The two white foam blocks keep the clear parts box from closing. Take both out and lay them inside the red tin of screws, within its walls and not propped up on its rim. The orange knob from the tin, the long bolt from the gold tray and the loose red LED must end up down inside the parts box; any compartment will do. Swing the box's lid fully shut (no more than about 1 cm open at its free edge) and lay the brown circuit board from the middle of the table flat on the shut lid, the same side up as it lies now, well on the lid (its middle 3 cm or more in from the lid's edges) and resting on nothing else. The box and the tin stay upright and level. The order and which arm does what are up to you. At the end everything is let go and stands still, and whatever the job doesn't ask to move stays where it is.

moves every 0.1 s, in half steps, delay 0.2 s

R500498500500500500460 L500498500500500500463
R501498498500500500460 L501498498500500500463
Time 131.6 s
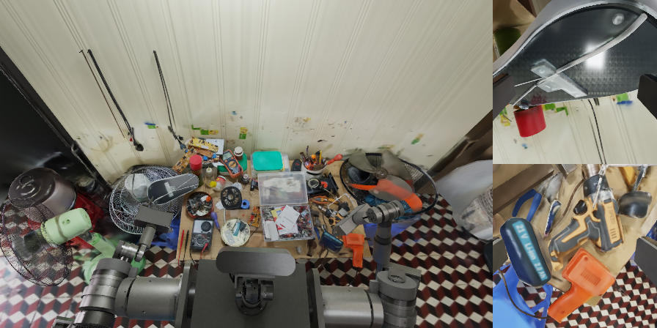C556 R614784364500596530579482559080e644776309 L404796394503536593405471514080e367781251

R500500500500500500464 L503498499500500500481
R500502500497502501481e513492500
R503502499497502501492e513492500
R506502501
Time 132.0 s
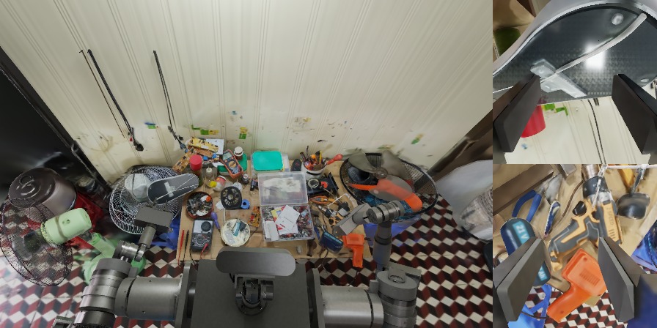C556 R613784364500596530578482559031e644776309 L404796394503536593405471514046e367781251

hold
hold
hold
hold
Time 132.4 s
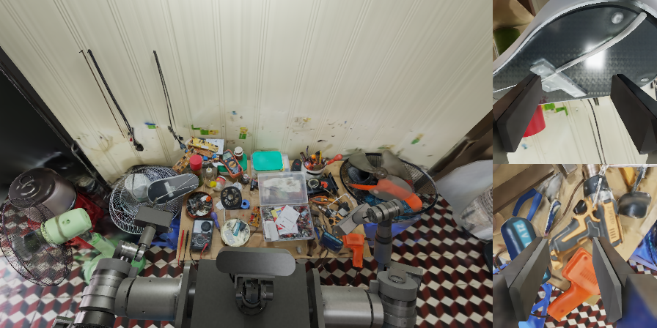C556 R614784364500596529578482559026e645775309 L404796394503536593405471514044e367781251

hold
L497500501e501502503
L496502505496498503500e506506510
L497506507490496506500e518516522
L498506513488494507500e529522532
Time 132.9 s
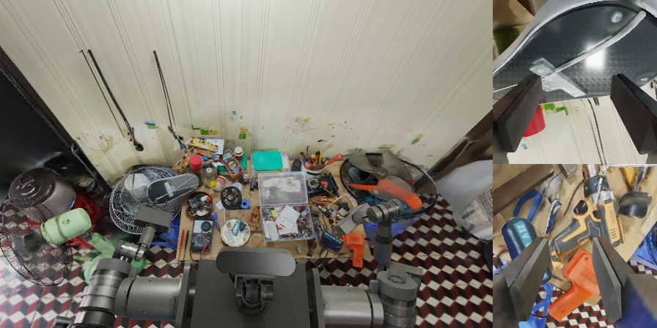C556 R614784364500596529579482559026e645775309 L403797394502538593406470514044e368782253

L500504513485494508500e537526540
L504504511482496509500e542528547
L511502510480498508500e548528554
L520502505476500509500e553528561
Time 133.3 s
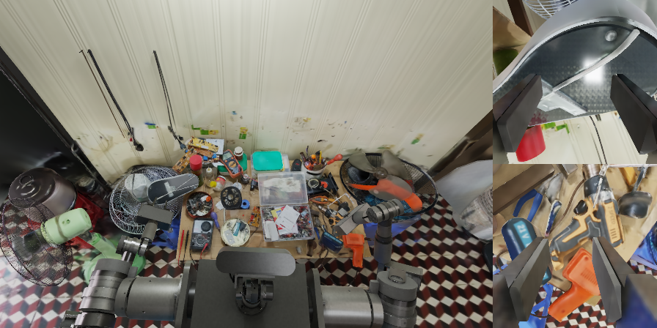C556 R614784364500596529579482559026e645775309 L403799395495549587408464514044e374786260

L529498499475504506500e557526567
L537494493475508506500e559522568
L542494487473510505500e558516570
L550490484475512501500e558512570
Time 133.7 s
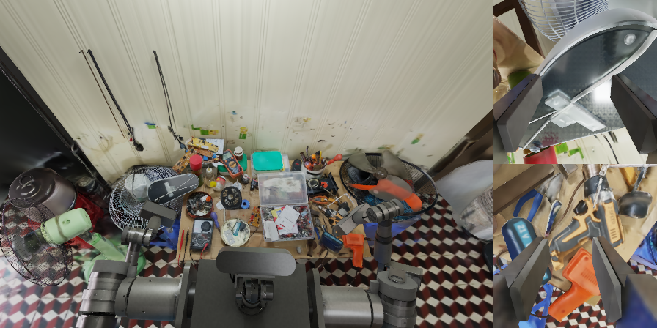C556 R614784364500596529579482559026e645775309 L407801393493565575411462525044e385791272

L551486482478516500500e554508563
L550484479479518501500e549504559
L546482478482516500500e544500552
L540482481487514500500e536498541
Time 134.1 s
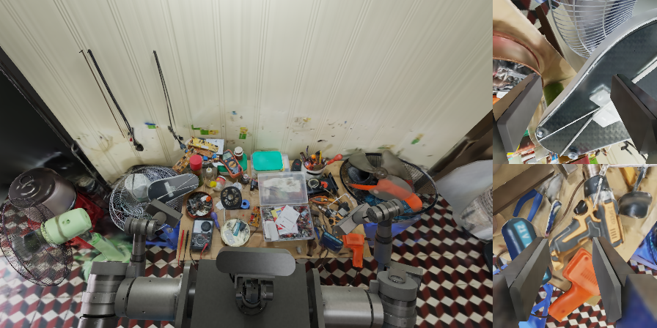C556 R614784364500596529579482559026e645775309 L416800389498577563415465539044e394793283

L531486486491512500500e526498530
L520492492496506500500e516498517
L507496499e507500508
hold
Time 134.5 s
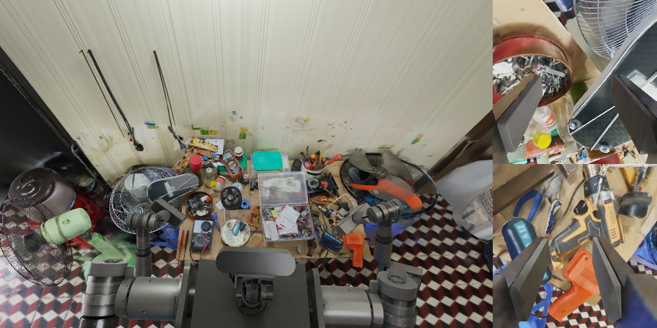C556 R614784364500596529579482559026e645775309 L423798384503583556419469551044e401793291

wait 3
L504502502498502499500e502500505
L511510510496504500500e507498514
L522518519492504498500e513496528
L535528528487506500500e520492543
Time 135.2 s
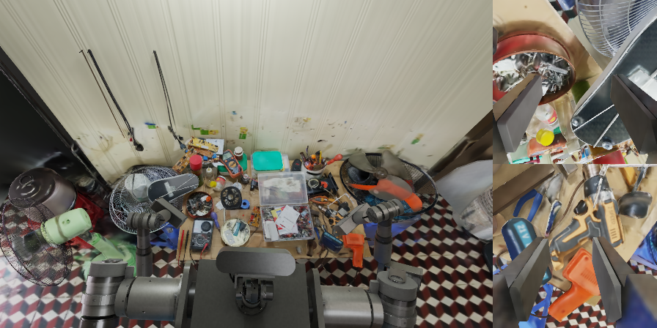C556 R614784364500596529579482559026e645775309 L424798385504584555420470552044e403792294

L545534535482510500500e526488557
L556536540479514501500e533484566
L562536541478514505500e536478573
L567534541477516507500e540472579
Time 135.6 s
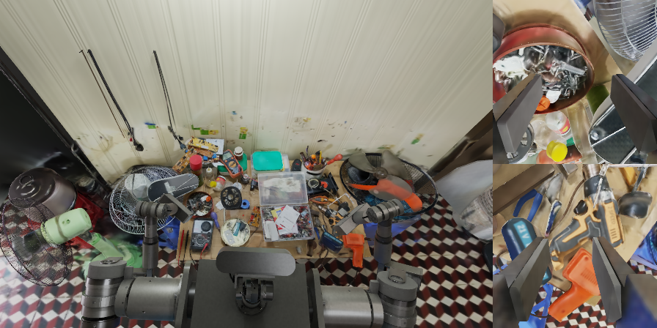C556 R614784364500596529579482559026e645775309 L433806391507590543424477561044e407790304

L568530539476520509500e543466582
L565526535476520513500e545460583
L560520533474520517500e545452583
L553512528475520519500e545448583
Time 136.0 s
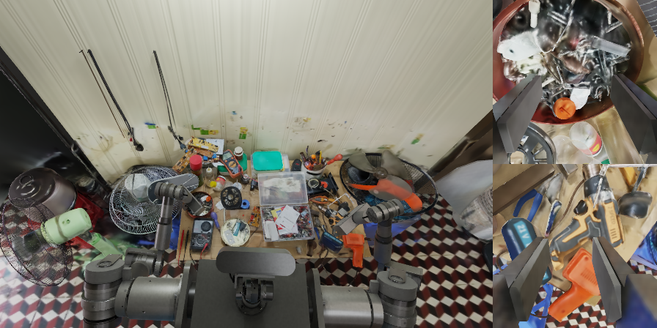C556 R614784364500596529579482559026e645775309 L446814398504597525434484573044e415784319

L543504527479518521500e543444576
L531498524480516524500e542442571
L520492518482514524500e540440565
L511486519484512524500e535442557
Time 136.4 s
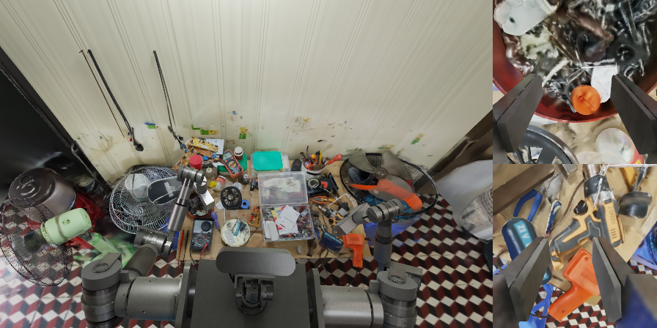C556 R614784364500596529579482559026e645775309 L454817403491599507447489584044e424773334

L504484515484510524500e532446549
L497480512488508521500e529450541
L495480511491506518500e521460530
L494486508494502513500e516470521
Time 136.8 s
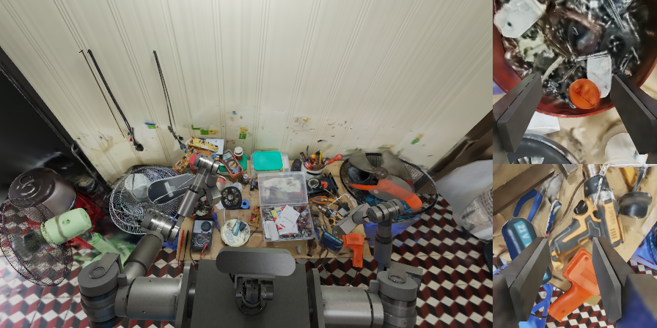C556 R614784364500596529579482559026e645775309 L454815405474597497455490589044e430763344

L497490507497502507500e510482511
L499494502e505492504
hold
hold
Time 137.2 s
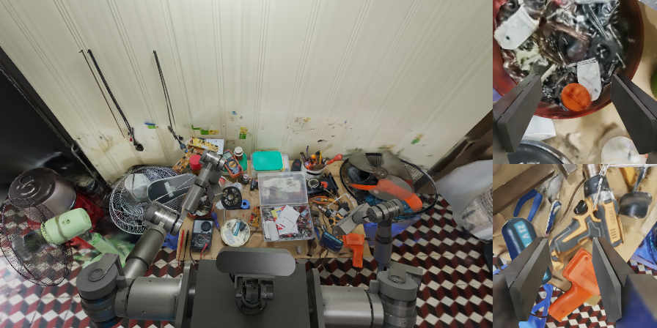C556 R614784364500596529579482559026e645775309 L454813406468595495457491590044e432759348

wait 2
L499510502500500500495
L496520503500500500495
L495522502501500498494
L496522500501500498495
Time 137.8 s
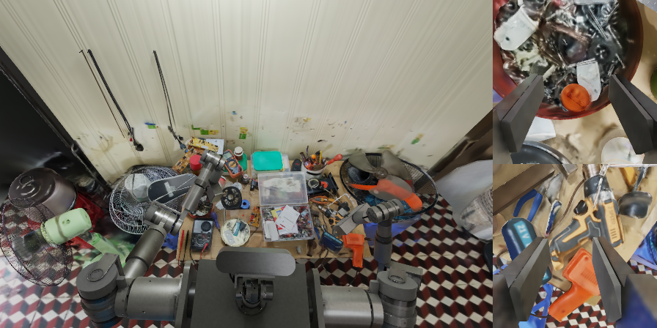C556 R614784364500596529579482559026e645775309 L453814407468595495457490590041e432759347

L496524500
L498524499
L500522500
L500522500
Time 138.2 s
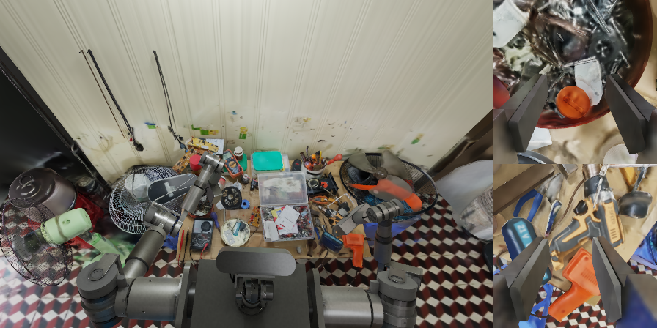C556 R614784364500596529579482559026e645775309 L453818407469595496457490590037e432760346

L503522499
L503524499502500496500
L512518503506502487500e475518492
L519514507509502480500e467526486
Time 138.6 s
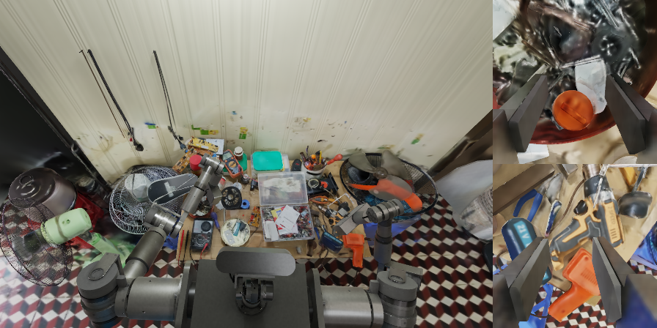C556 R614784364500596529579482559026e645775309 L453823407469595496458490590037e431762345

L504510506506500487500
L496508498
L497504501
hold
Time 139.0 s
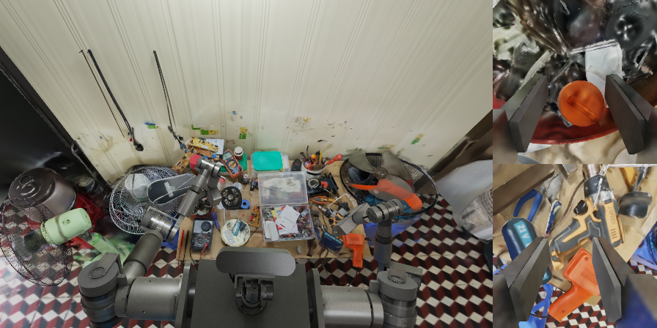C556 R614784364500596529579482559026e645775309 L455825408478598500457491590037e428765344

L498502499499500502495
L500500500500500500495
L500500500500500500492
L500500500500500500492
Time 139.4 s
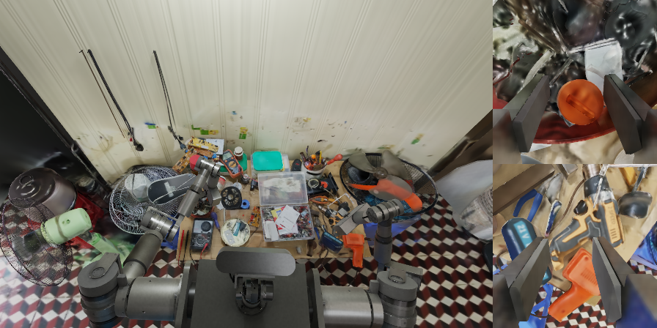C556 R614784364500596529579482559026e645775309 L456825408479598500458491590034e428765344

L500500500500500500492
L500502500500500500492
L500500500500500500495
L501500498500500500495
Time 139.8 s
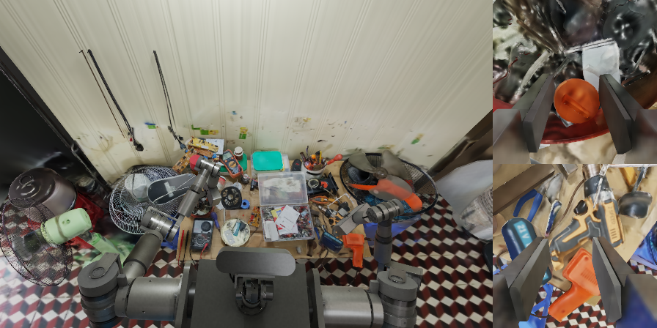C556 R614784364500596529579482559026e645775309 L455825408478598500457490590028e428765344

L495492497497500505506
L489484495495498511500
L491478496494498513500
L493474497494500513500
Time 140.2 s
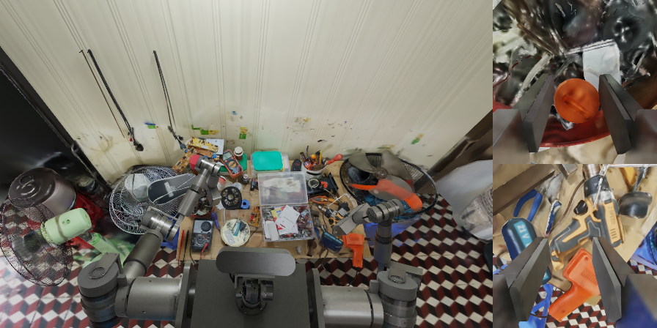C556 R614784364500596529579482559026e645775309 L454824407475597498457491590028e428763345

L496472500498500508500
L499472502
L500474500
L503472499
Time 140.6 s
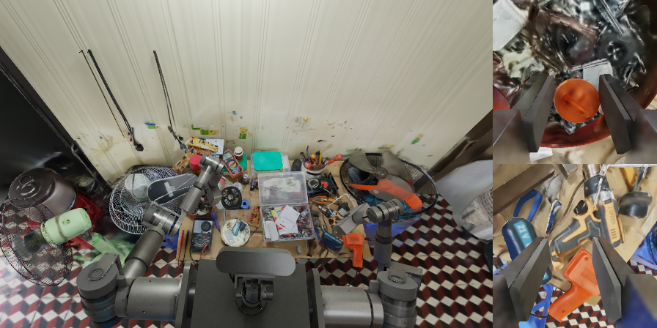C556 R614784364500596529579482559026e645775309 L453820406469595495457491590028e430760347

L506474496
L510474494
L512476493e500490509
L513476491e499490511
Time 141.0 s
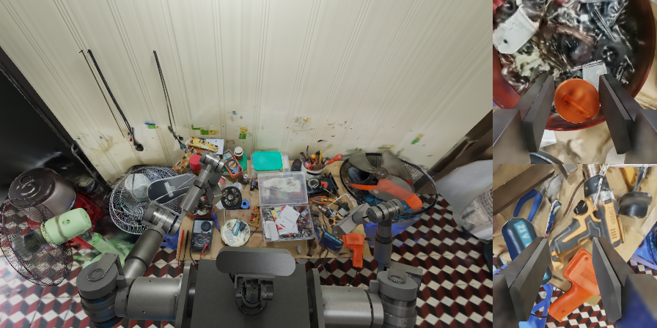C556 R614784364500596529579482559026e645775309 L453814405469595495457491590028e431759348

L504484497515456505500
L502494501531412506500
L505500498533402505500
L504502497531400504500
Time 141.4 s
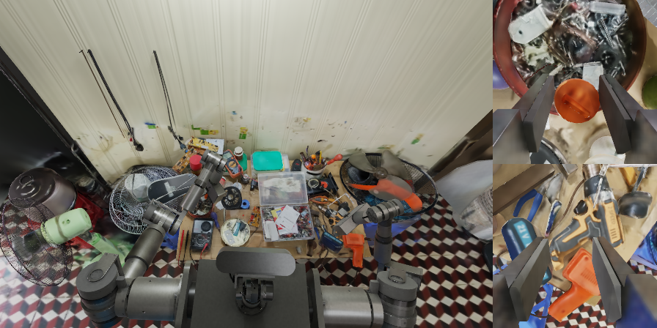C556 R614784364500596529579482559026e645775309 L454810405468595496430479569028e432759348

L506500496532402502500
L505500498534402503500
L504502497533402505500
L504502497533400505500
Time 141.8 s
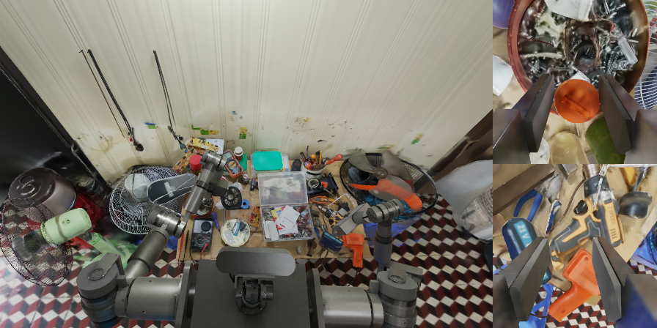C556 R614784364500596529579482559026e645775309 L454810405468595495405468504028e437760345

L505500498519446502500e504500497
L506500496503490499500e494500504
hold
hold
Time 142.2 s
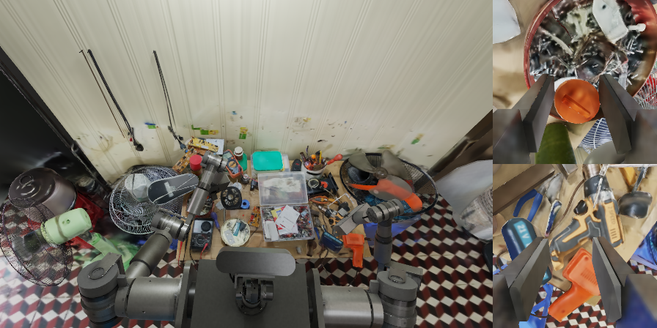C556 R614784364500596529579482559026e645775309 L455811404468595495418470451028e440760343

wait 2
L506500501501498498500e500500500
L525500503504496491500e498502499
L550498506509492482500e496504498
L572492508513488473500e495506497
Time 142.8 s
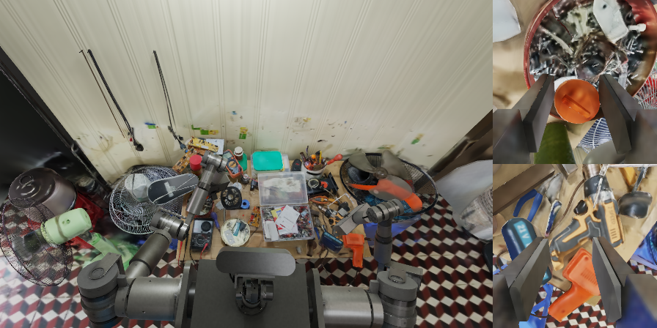C556 R614784364500596529579482559026e645775309 L456811404470595495419472449028e439760343

L590486503514486467500e490508498
L604478496512482461500e490508498
L612468489509482458500e490508498
L618458481504482455500e490508498
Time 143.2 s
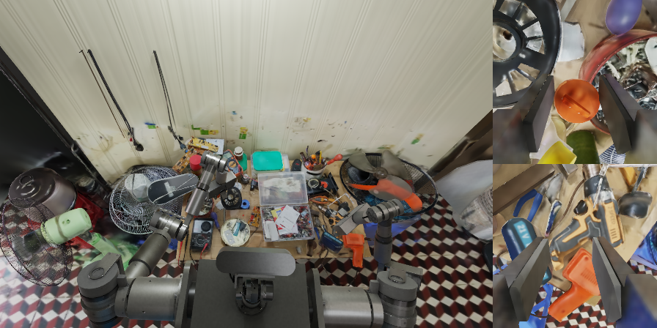C556 R614784364500596529579482559026e645775309 L476808405495600503422498438028e438761343

L616450471499482455500e490506498
L608442463496484456500e490508498
L597440455493486459500e491508496
L582442453490488466500e492506498
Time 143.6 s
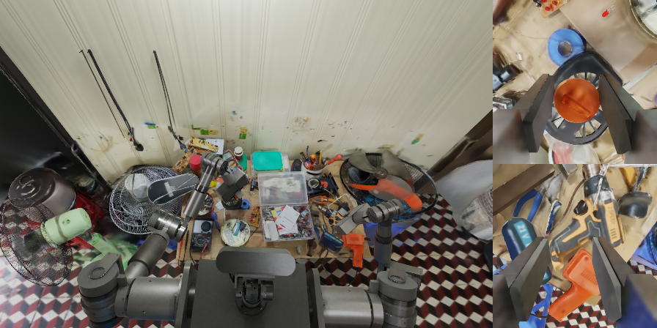C556 R614784364500596529579482559026e645775309 L501797399528596505435523427028e436763343

L565450456489492472500e494504499
L548462465491496478500e495504497
L526476479494498488500e496504498
L508492493e498502499
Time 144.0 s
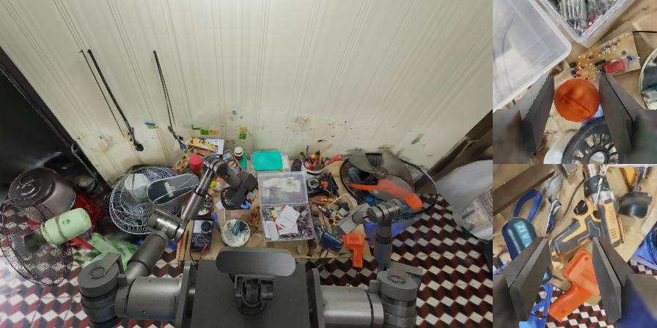C556 R614784364500596529579482559026e645775309 L516786390548588500446530421028e435764342

hold
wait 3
L512500494499500497500e501502498
L544502483495500491500e506502496
L581506465492500485500e512502494
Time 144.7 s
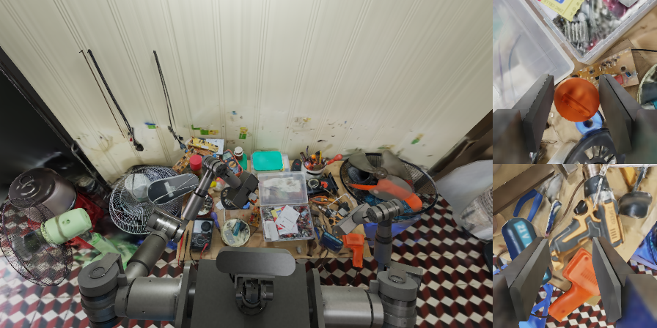C556 R614784364500596529579482559026e645775309 L518786388550587499447530420028e435764342

L613510445487500481500e517502493
L633512430481500475500e521500492
L639510422474496475500e524500491
L635512421469490476500e527500491
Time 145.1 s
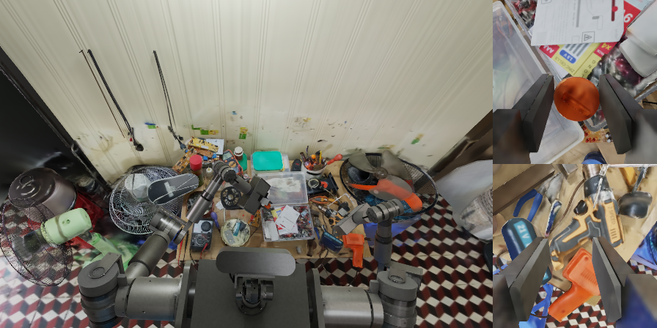C556 R614784364500596529579482559026e645775309 L540787378563577492453530417028e437764341

L627512425468486478500e524498491
L611514435467484482500e521498492
L589516452468482485500e521498492
L571516467472482489500e517498493
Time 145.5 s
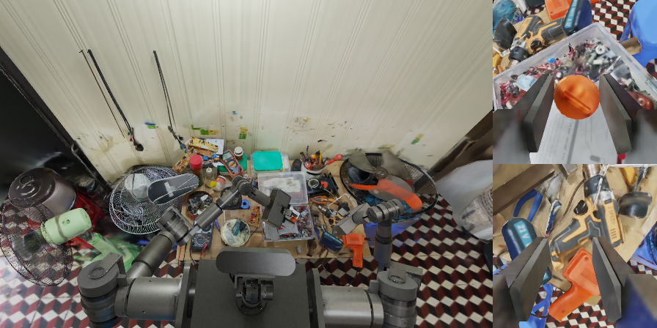C556 R614784364500596529579482559026e645775309 L567788363577561482467515407028e442764339

L550514479479486492500e513498495
L529508490488492497500e510498498
L511506496e504498500
hold
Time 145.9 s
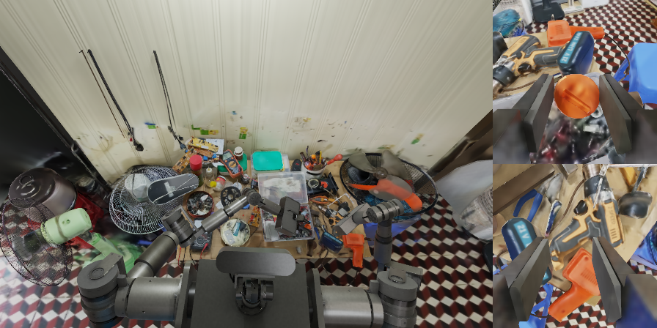C556 R614784364500596529579482559026e645775309 L578791359583553482477502403028e445764338

hold
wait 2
L503510499496496500500
L504520500492494503500
L507526499491494505500
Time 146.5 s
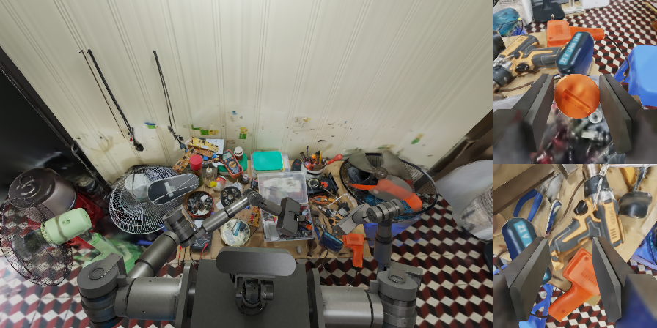C556 R614784364500596529579482559026e645775309 L579791359583553482479501402028e445764338

L508524497490492502500
L508524497490492502500
L508526497492494503500
L508524497
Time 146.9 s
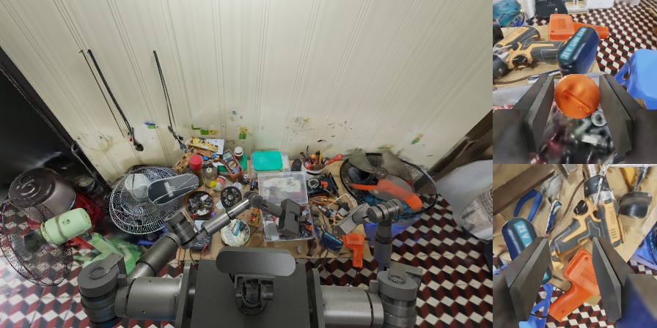C556 R614784364500596529579482559026e645775309 L580795359583553483483494402028e447765336

L506522496
L504512497
L501510498
L500514500
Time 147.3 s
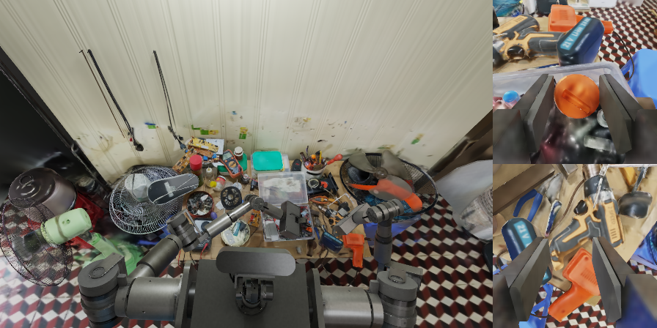C556 R614784364500596529579482559026e645775309 L581800359582554483486491401028e448765334

L500510500500500500514
L501504498500500500508
hold
hold
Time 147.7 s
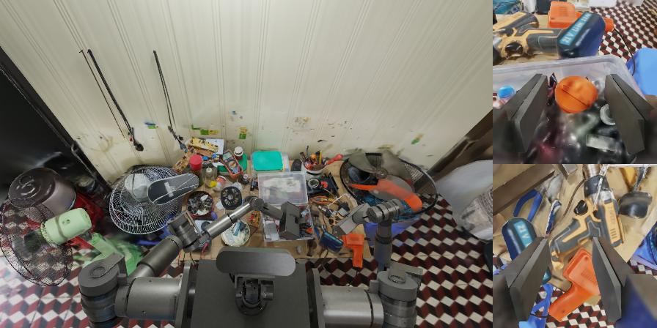C556 R614784364500596529579482559026e645775309 L581802359583554483486491401037e449766333

hold
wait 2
L497490501
L496482500
L496478500e497500501
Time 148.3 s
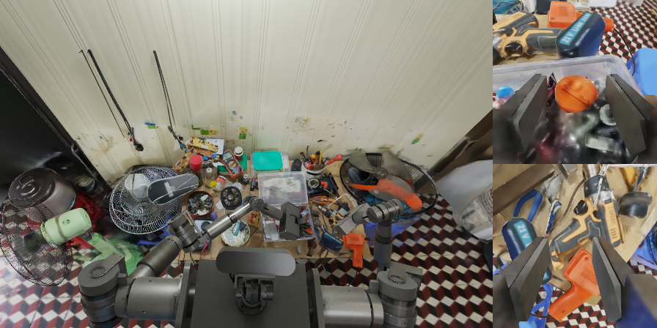C556 R614784364500596529579482559026e645775309 L582801359583554483486491401037e449766333

L495478502e497500501
L495476502500500500505
L493478501500500500505
L495478502500500500510
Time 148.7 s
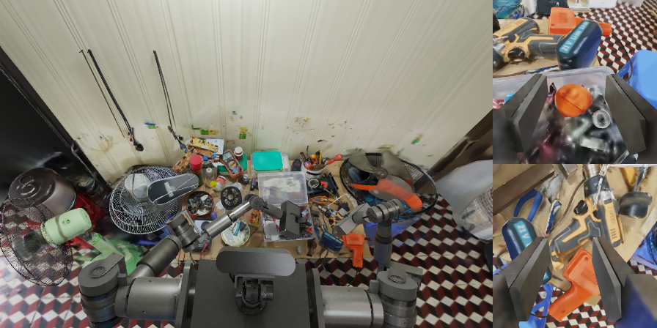C556 R614784364500596529579482559026e645775309 L581797358582554483486491401040e448766334

L494478504500500500509
L496486503
L497496501
hold
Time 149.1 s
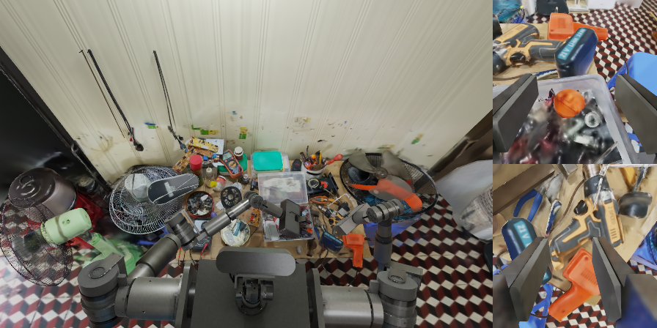C556 R614784364500596529579482559026e645775309 L580793358582554483486491401050e447765335

hold
hold
L497498496504504502500e500496504
L488494483516518508500e504484515
L474490470532536513500e507470528
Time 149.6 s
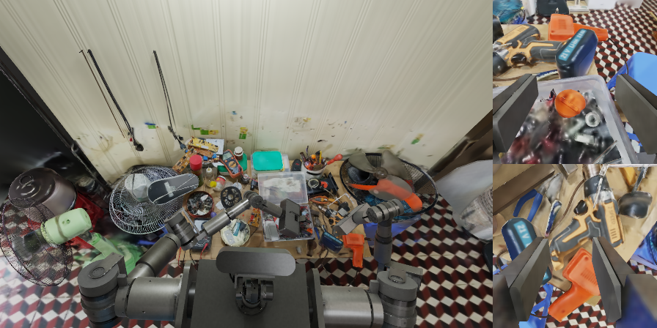C556 R614784364500596529579482559026e645775309 L579793358582554483485491401050e447764336

L456488466544552519500e511456538
L438486468551562527500e512444544
L420484477554566530500e515434547
L405484490555568533500e513430546
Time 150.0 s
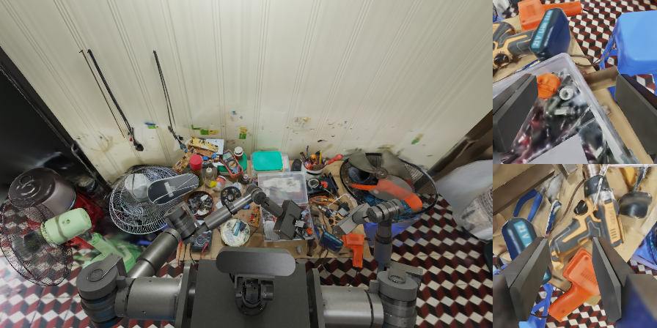C556 R614784364500596529579482559026e645775309 L571792352568569475456511411050e448758342

L397482506552566536500e513430542
L398476518545560537500e514430536
L409472523537550533500e511438528
L429474524527536526500e508452521
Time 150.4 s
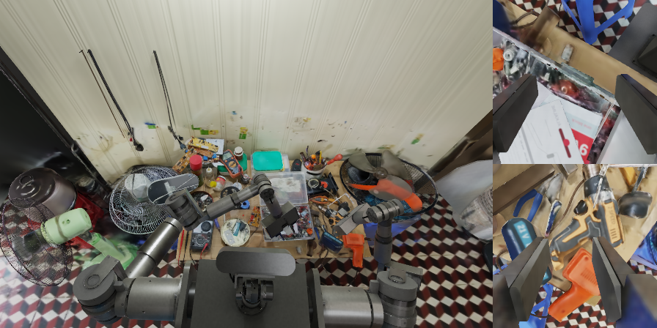C556 R614784364500596529579482559026e645775309 L550790350535591479415521451050e450745350

L457482515516520517500e503472512
L485492508506508505500e502488505
L499496502
hold
